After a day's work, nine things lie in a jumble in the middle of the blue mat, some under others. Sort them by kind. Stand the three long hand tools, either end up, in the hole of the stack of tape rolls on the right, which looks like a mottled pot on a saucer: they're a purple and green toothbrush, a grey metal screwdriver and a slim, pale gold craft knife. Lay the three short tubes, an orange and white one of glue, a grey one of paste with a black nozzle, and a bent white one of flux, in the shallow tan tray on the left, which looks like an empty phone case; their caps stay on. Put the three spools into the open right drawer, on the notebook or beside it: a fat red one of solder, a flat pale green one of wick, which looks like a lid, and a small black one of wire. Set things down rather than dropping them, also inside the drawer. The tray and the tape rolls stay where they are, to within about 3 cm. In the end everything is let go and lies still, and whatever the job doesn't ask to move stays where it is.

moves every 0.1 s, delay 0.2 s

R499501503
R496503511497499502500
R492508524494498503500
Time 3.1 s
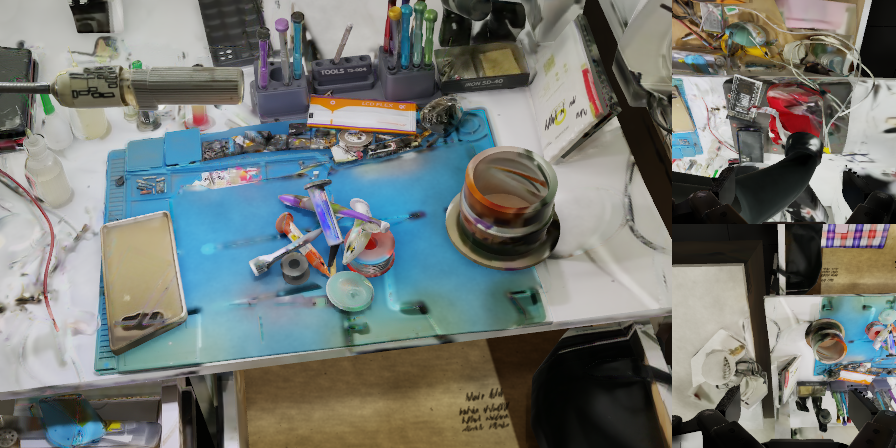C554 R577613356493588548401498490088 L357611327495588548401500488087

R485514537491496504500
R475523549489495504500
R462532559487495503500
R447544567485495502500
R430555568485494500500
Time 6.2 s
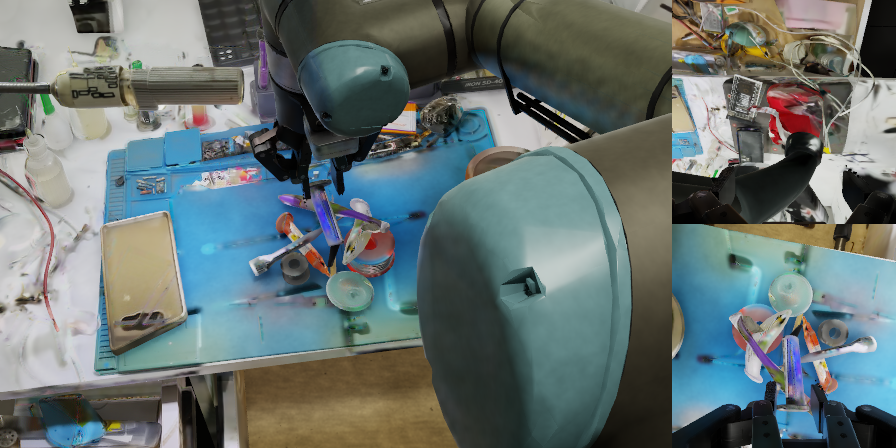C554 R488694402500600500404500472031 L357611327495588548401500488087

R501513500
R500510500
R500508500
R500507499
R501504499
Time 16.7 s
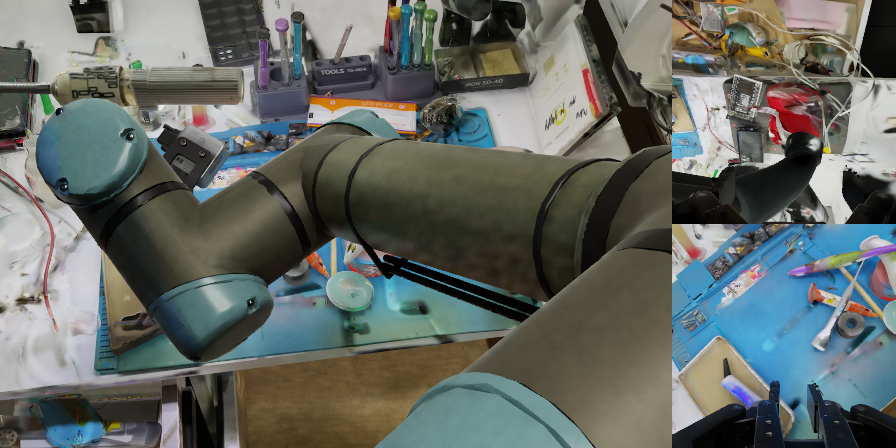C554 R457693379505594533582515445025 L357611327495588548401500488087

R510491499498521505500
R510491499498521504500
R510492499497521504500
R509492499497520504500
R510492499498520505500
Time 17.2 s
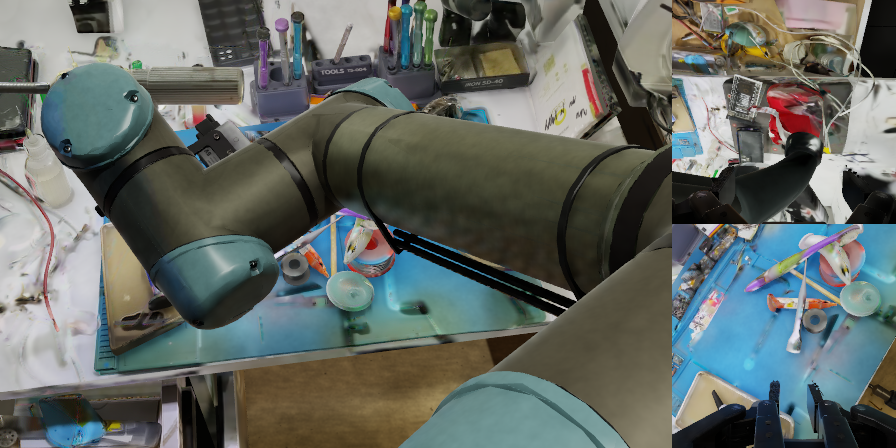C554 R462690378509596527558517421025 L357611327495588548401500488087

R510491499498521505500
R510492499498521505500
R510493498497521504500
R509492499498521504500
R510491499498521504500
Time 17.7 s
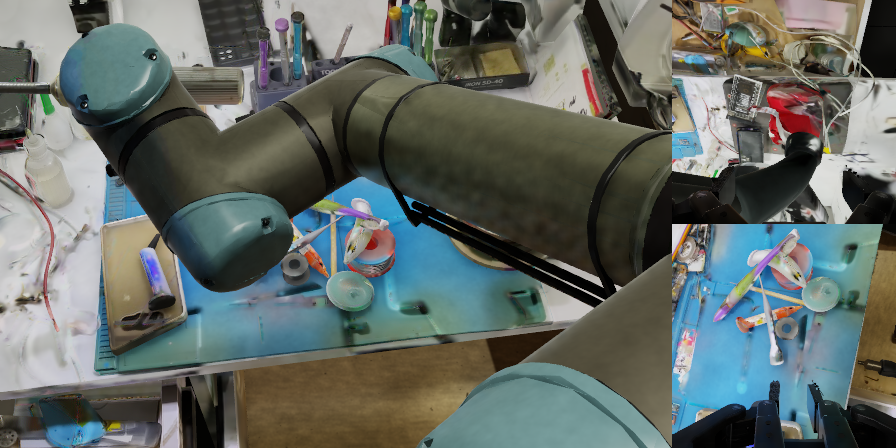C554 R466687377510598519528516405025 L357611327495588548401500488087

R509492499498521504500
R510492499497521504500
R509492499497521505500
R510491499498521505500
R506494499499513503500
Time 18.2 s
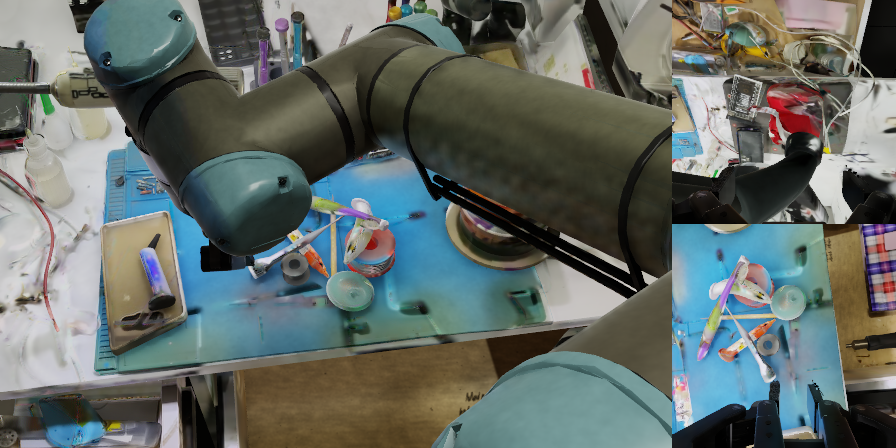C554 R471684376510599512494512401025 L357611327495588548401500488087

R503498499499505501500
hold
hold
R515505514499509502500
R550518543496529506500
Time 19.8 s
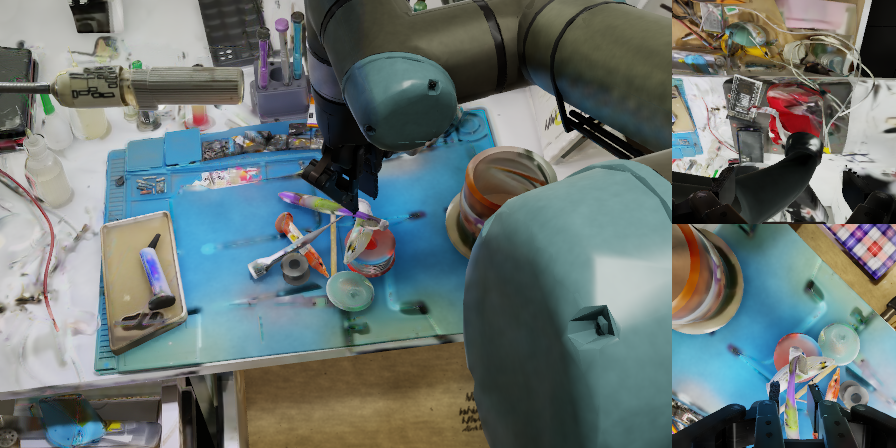C554 R498692397500600500434500425025 L357611327495588548401500488087

R501516499
R501513499
R500510499
R500506500
R500504500
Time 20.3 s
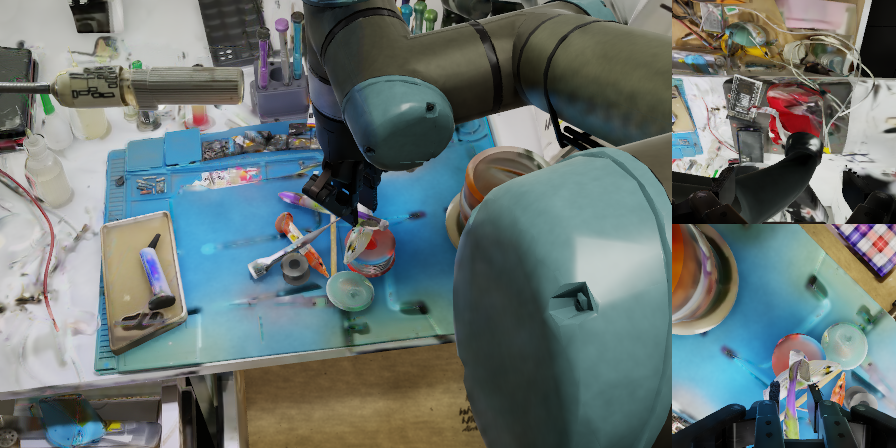C554 R498697397500600500434500424025 L357611327495588548401500488087

R501502500500501500475
R501502499500501500475
R501501499500500500475
R500501500500500500490
R500500500500500500492
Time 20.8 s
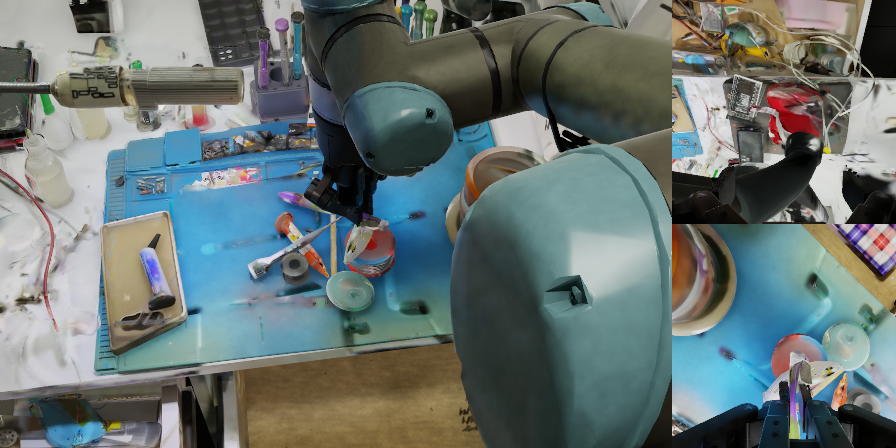C554 R498699397500600500434500425009 L357611327495588548401500488087

R500500500500500500492
R500490500500500500492
R500481500
R502463500500500499492
R504453501499499497492
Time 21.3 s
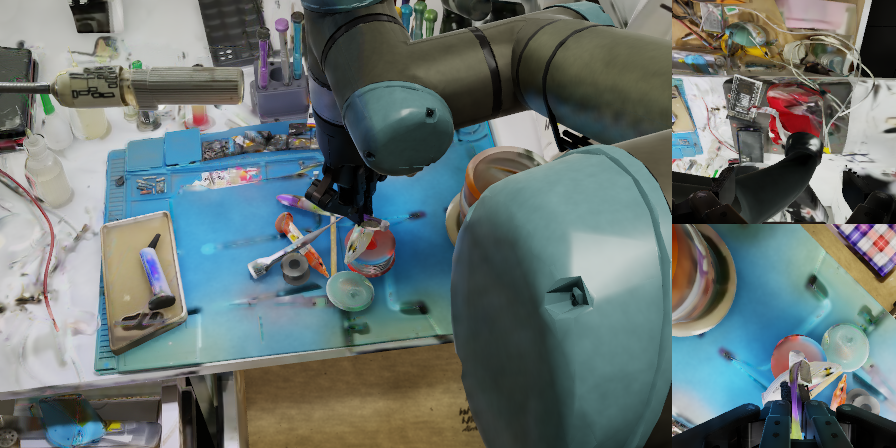C554 R498697397501600499434500425008 L357611327495588548401500488087

R517451501496497491492
R527458501494495486492
R536465500492494483492
R536467500492494483492
R537469500492495483492
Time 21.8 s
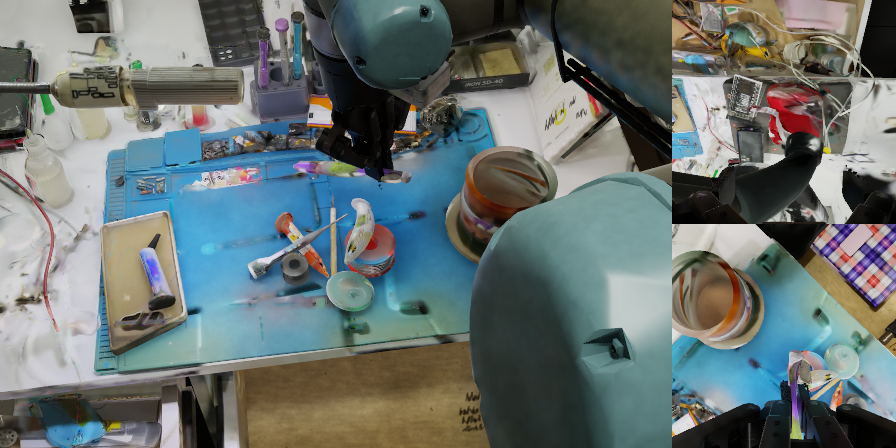C554 R505679397513599494437504422008 L357611327495588548401500488087

R538468501493495482492
R538468501492495482492
R538468501492494482492
R523480500495496489492
R510492500498498496492
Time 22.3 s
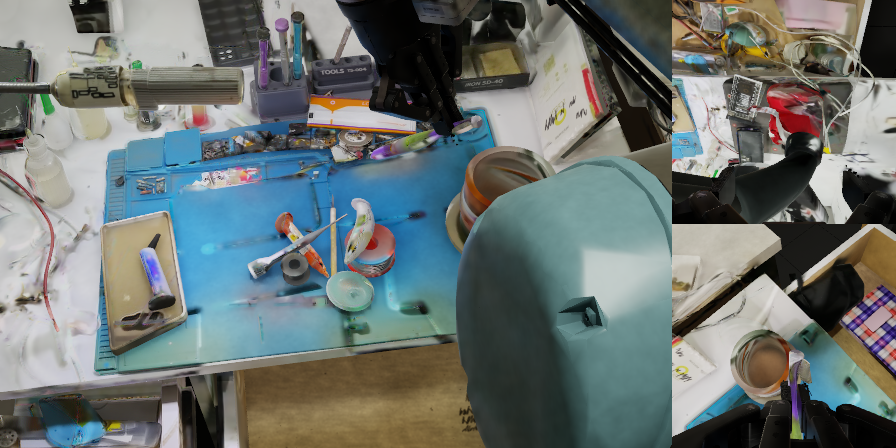C554 R523664397541590485447511416008 L357611327495588548401500488087

hold
hold
R505500499499500497492
R519499496495499489492
R536497494490496478492
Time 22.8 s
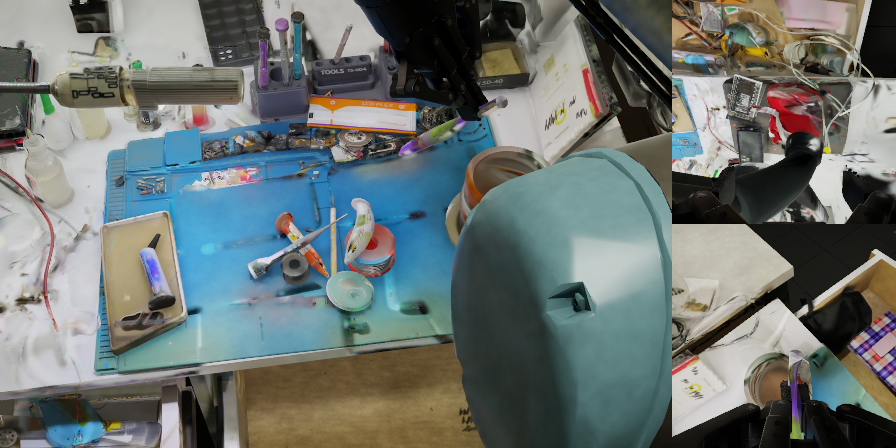C554 R527660397548586483450511414008 L357611327495588548401500488087

R545492496487493471492
R544487501486490470492
R535486507488489475492
R522489508491492483492
R509495505496496492492
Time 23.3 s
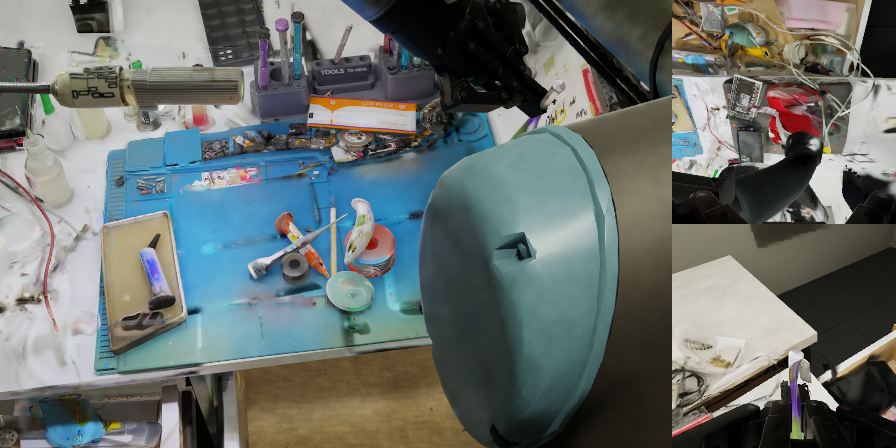C554 R544657397577560478463514408008 L357611327495588548401500488087

R502499501
hold
hold
hold
hold
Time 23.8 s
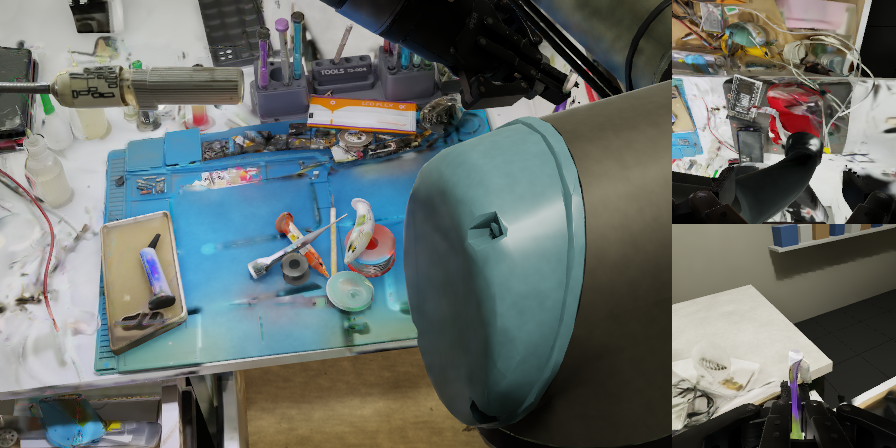C554 R548655398584550479469512406008 L357611327495588548401500488087

R500504500
R500509500
R500513500
R500515500
R500516500
R500516500
R500515500
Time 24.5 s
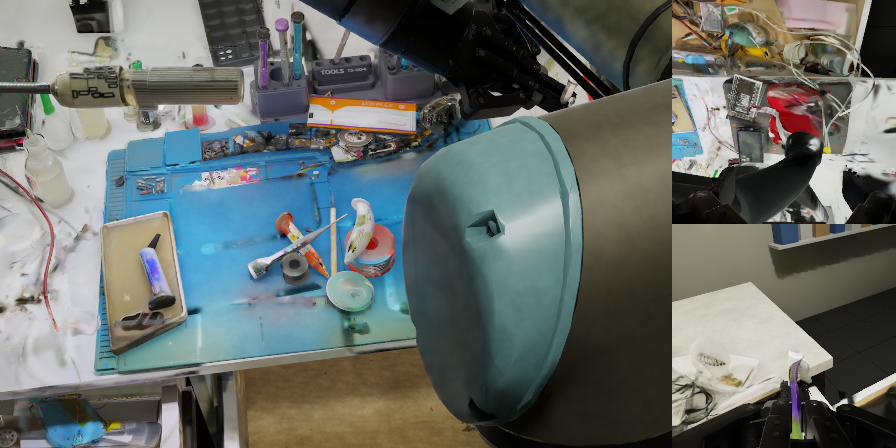C554 R548659398584550479469513406008 L357611327495588548401500488087

R500515500
R500515500
R500516500
R500515500
R500515500
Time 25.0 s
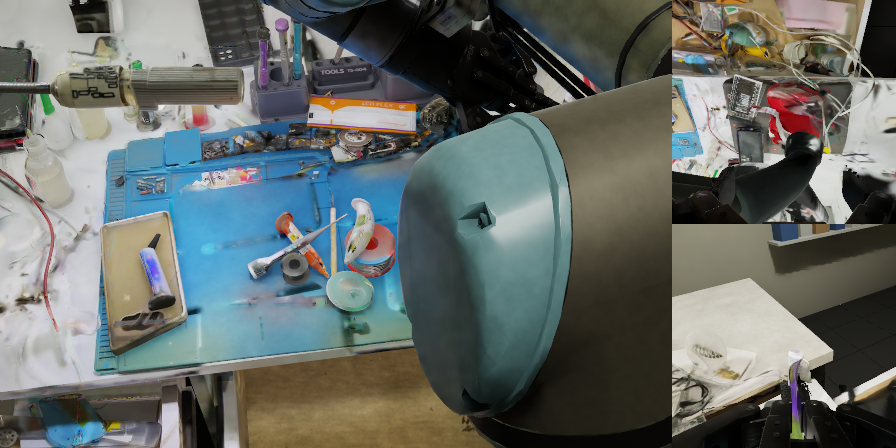C554 R548666398584550479469513406008 L357611327495588548401500488087

R500515500
R500516500
R500516500
R500515500
R500513500
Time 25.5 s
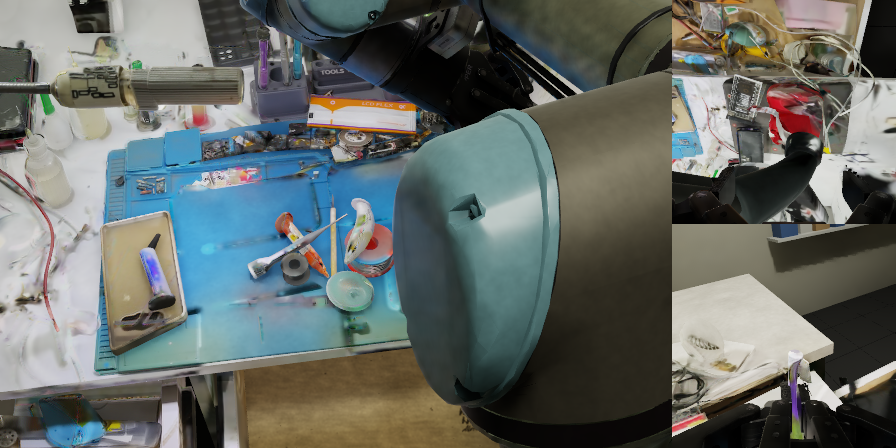C554 R548672398584550479469513406008 L357611327495588548401500488087

R500510500
R500507500
R500505500
R500504500500500500514
R500504500500500500513
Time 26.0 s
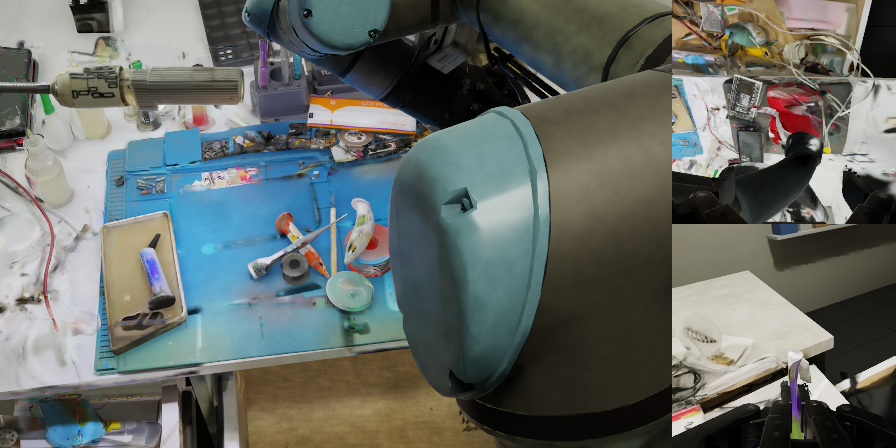C554 R548676398584550479469513406008 L357611327495588548401500488087

R500503500500500500513
R500502500500500500505
R487488503
R474474506499499501500
R463468506499495507500
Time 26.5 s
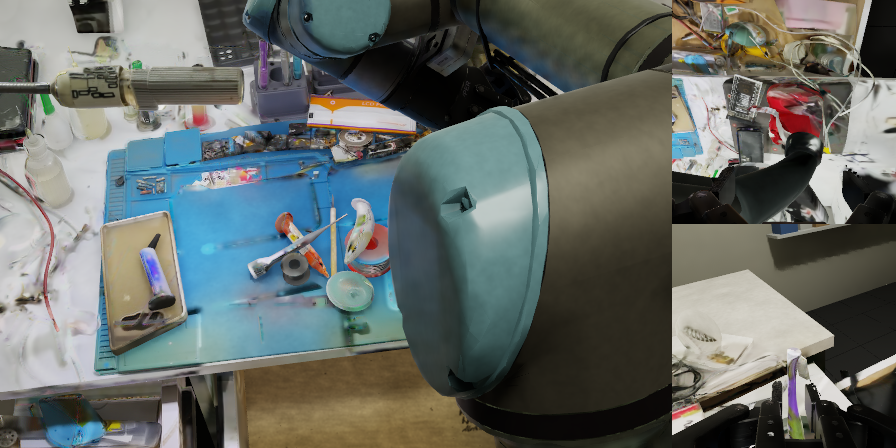C554 R547676398584550480469513406021 L357611327495588548401500488087

R463474503499491514500
R476485500499493511500
R490493500500497505500
hold
hold
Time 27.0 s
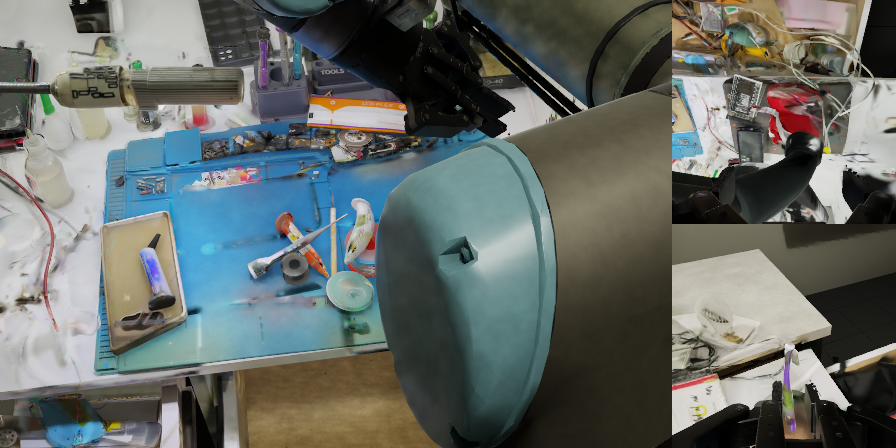C554 R534666399579559485476508403021 L357611327495588548401500488087

hold
R499501499499500501500
R497508497498500504500
R494517493495500510500
R490526491494500515500
R485532489492499520500
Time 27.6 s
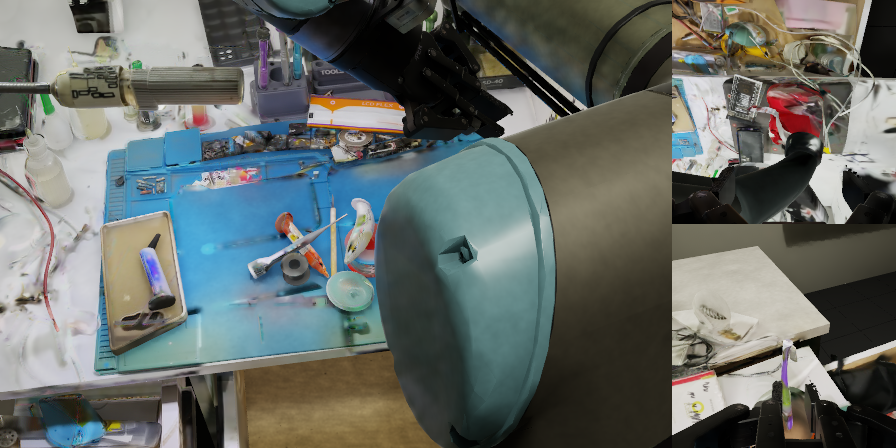C554 R533668399577562484476506403021 L357611327495588548401500488087

R479537489492497523500
R474540490492494527500
R468540493494491530500
R464537497495488532500
R460532500498485533500
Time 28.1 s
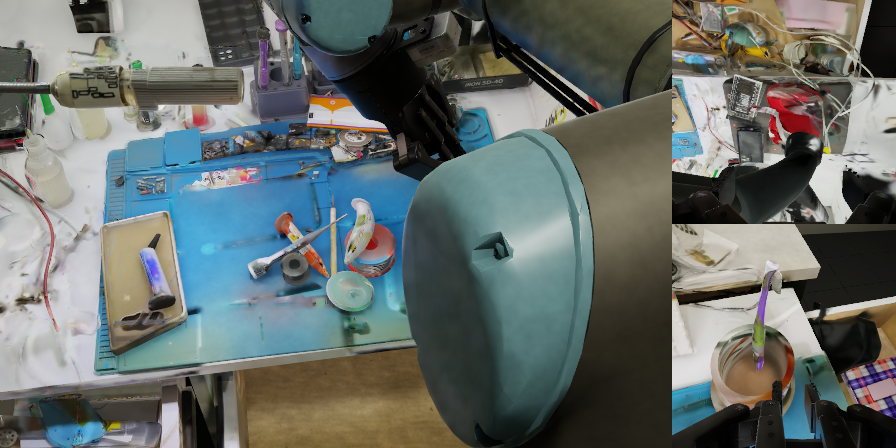C554 R525684394553582478483485403021 L357611327495588548401500488087

R459527503500483534500
R458520505504482533500
R459513506506481531500
R461506507508481528500
R465501507509481525500
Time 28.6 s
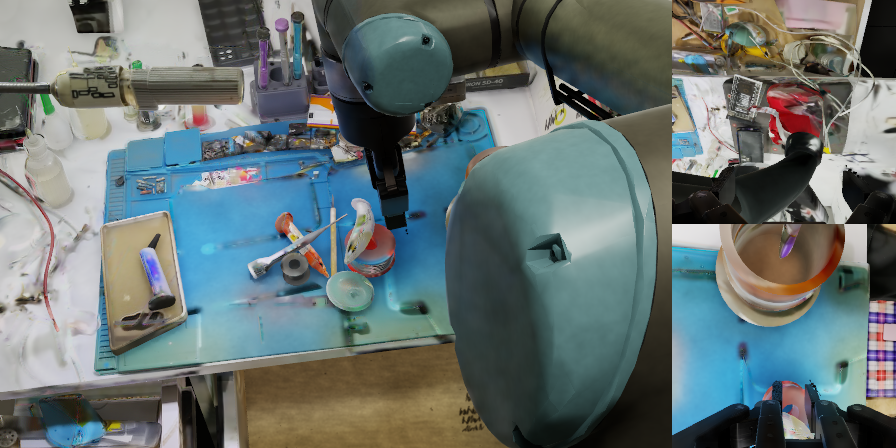C554 R506697394509598484517483403021 L357611327495588548401500488087

R470497506510483522500
R475495504510486518500
R482494503508490513500
R489495502505494507500
R496497501502497503500
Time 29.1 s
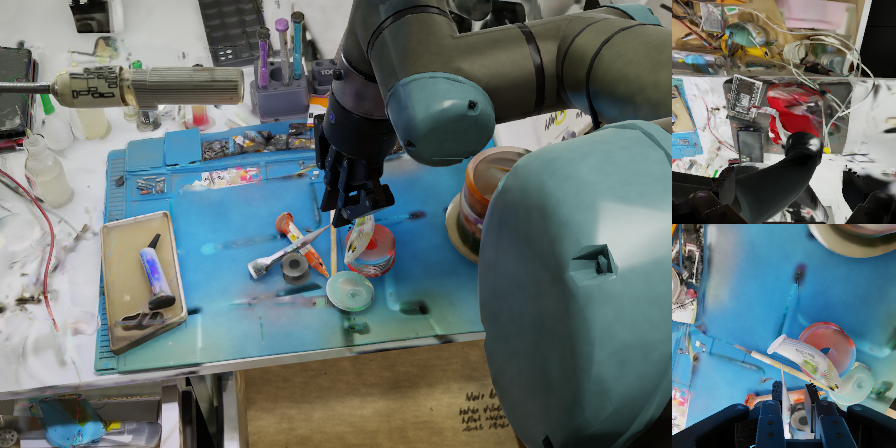C554 R492697396476597495545507411021 L357611327495588548401500488087

hold
hold
hold
hold
R499504500
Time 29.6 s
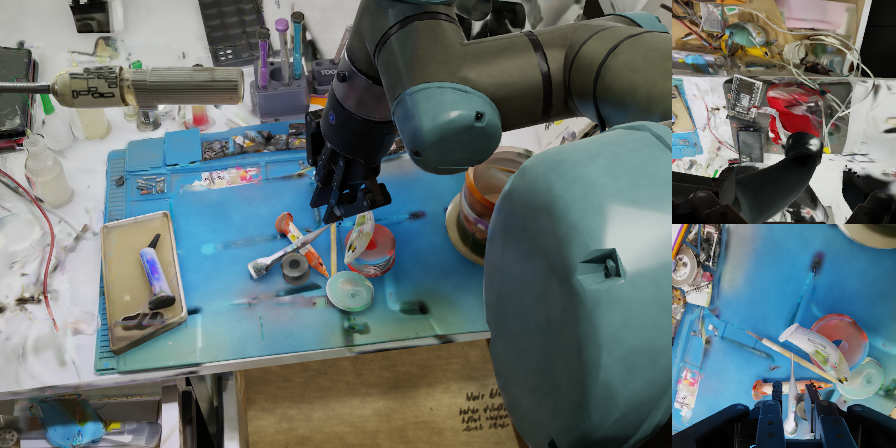C554 R490696397472596497548512413021 L357611327495588548401500488087

R498508500
R497512500
R496513500
R496513500
R496513500
R496513499
R496512499
